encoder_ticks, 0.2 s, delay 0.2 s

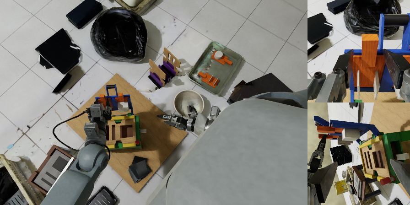R joints -116 34 3 127 113 28 -15, 243 -136 303, 83 38 -40, -37 -17 -91, 78. L joints 5 -41 70 -110 -67 2 -25, 492 -22 332, 64 -61 -47, -69 -72 0, 42. Camera 123 51 1200, 21 -23 -95, -75 -67 0
728,2436,2077,3492,3339,2363,1875,78,2102,1578,2846,801,1282,2070,1767,42

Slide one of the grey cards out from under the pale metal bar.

728,2436,2077,3492,3339,2363,1875,78,2095,1650,2855,735,1296,2073,1775,37
